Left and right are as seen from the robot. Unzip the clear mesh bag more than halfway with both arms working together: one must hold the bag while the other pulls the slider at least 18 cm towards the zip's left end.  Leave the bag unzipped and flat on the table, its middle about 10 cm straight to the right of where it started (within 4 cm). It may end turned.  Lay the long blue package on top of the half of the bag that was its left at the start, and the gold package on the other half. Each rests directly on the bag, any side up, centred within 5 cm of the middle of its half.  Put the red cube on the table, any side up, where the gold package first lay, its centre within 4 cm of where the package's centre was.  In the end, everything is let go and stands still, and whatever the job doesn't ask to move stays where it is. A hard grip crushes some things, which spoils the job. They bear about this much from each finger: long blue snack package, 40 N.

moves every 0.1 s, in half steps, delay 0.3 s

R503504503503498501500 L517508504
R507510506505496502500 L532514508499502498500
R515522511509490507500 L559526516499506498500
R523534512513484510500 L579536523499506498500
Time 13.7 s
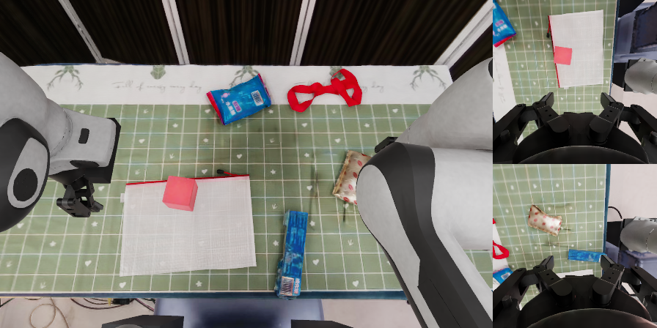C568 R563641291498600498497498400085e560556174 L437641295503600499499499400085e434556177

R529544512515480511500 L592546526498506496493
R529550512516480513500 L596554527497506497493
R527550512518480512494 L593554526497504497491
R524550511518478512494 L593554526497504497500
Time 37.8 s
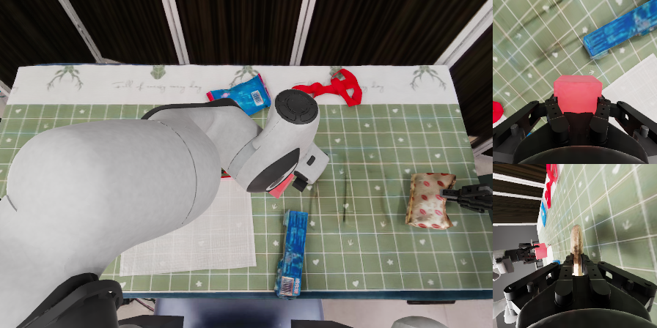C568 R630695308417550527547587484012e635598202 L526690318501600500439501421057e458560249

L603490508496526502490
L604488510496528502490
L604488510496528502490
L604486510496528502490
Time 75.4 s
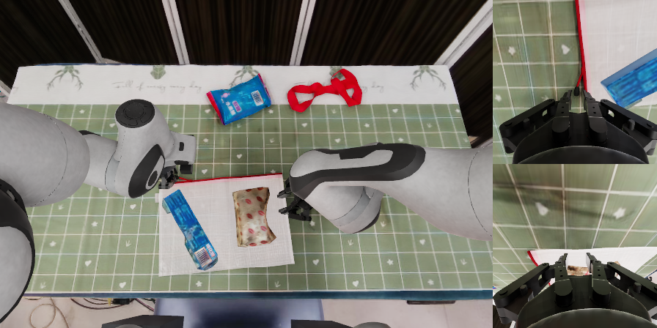C568 R528710305450587497507500400034e586563250 L452710324501600499500499400020e436559254

R499506492
R499506492
R499506492
R501486493 L502482504
R505464491 L502460504
R509436492499500503508 L500432500500500500507
R515412489500500500508 L497408497500504500507
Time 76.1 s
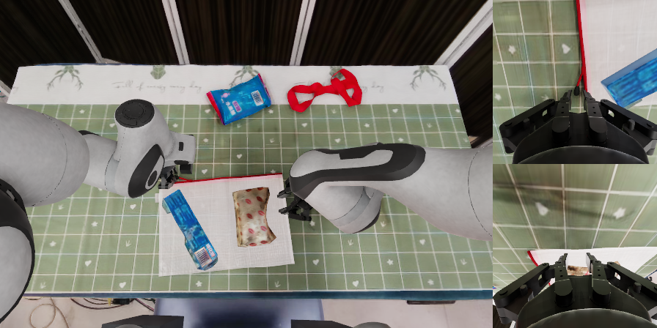C568 R528710305450587497507500400034e587562249 L452710324501600499501499400020e436558253

R530398483498500496523 L490392491502506499529
R543398473498498490516 L483386486502506499523
R554410459495496483531 L478388479503506501540
R558426447494496481518e474460368 L477394471501506502531
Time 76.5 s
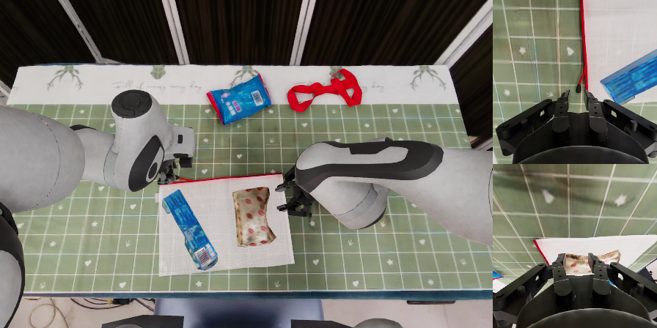C568 R526699308443582499505502400044e586559241 L453701325502600499503498400028e436555247

R550438444490498482525e511480382 L480410467501506502534
R543438449491500489513e536494389 L482422468501506502522
R526454459492502497509 L486452473501506502513
R508474462494502502500 L490476476501506502500
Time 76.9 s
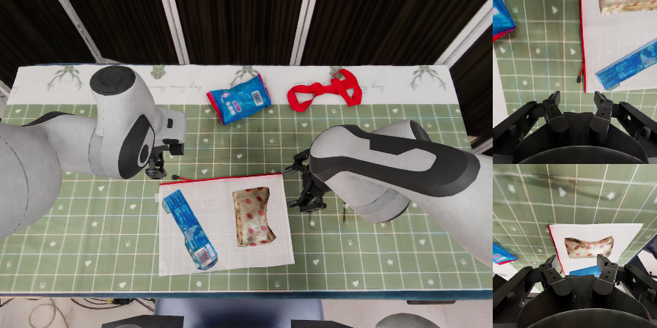C568 R531685307448586499507503400076e582552226 L450685325502600499503499400072e438551234

R494498459493500503500 L491494480500506500500
R490516456489498500500 L495504483500506500500
R488522457488498498500 L496504484500506500500
R492524460488498497500 L495502487500506500500
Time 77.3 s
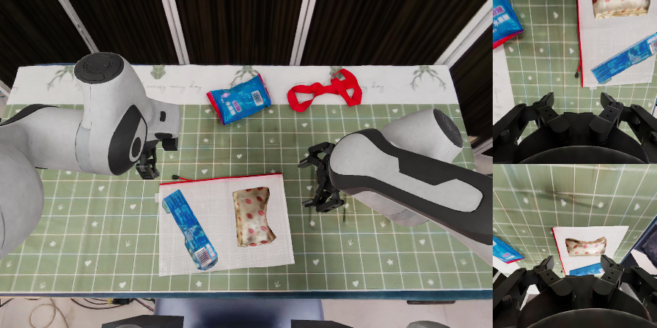C568 R536677307449586502506505400085e585552216 L449678324501600499503499400085e439549227

R495522467490498496500 L495500489
R501516478492498497500 L497498493
R507510491 L498496496
R511506500 L499496498
